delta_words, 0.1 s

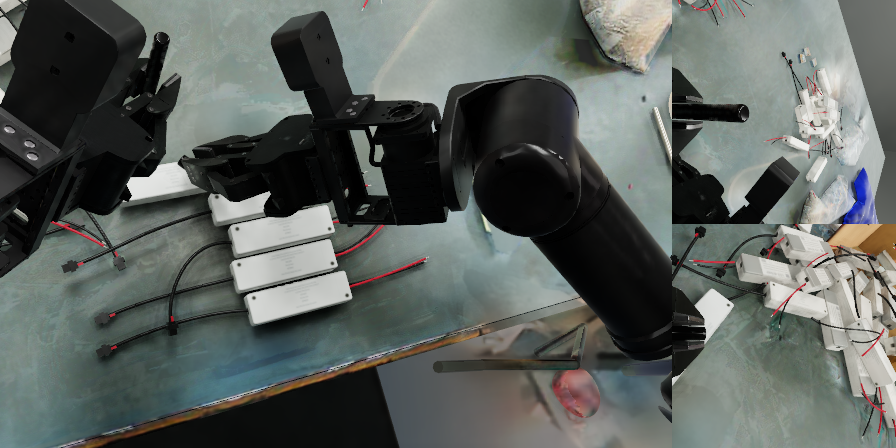R 60 664 219, -71 68 14, 54 40 74, 12. L 7 513 226, 47 54 70, 83 0 -56, 12. Camera 719, 27 93 24, 96 -28 0

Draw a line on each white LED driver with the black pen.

R down 2 tipaway 0 close 12 L close 12
